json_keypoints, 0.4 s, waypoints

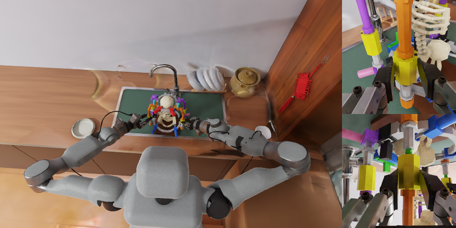R 499 -71 144, 52 63 -58, -77 64 1, 27. L 517 143 143, 67 -66 -34, -70 -71 0, 28. Camera -163 -35 1227, 55 3 -84, 6 -100 0
{"right": {"points": [437.0, -146.7, 214.0, 517.3, -86.2, 144.3, 480.7, -56.0, 144.5]}, "left": {"points": [436.3, 222.4, 184.4, 499.8, 126.3, 143.1, 533.5, 160.6, 143.1]}}

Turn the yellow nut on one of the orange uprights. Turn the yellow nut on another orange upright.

{"right": {"points": [464.1, -163.5, 215.5, 515.5, -78.1, 146.5, 483.0, -65.3, 146.9]}, "left": {"points": [412.6, 191.2, 185.4, 505.5, 125.2, 144.1, 521.1, 156.4, 144.1]}}
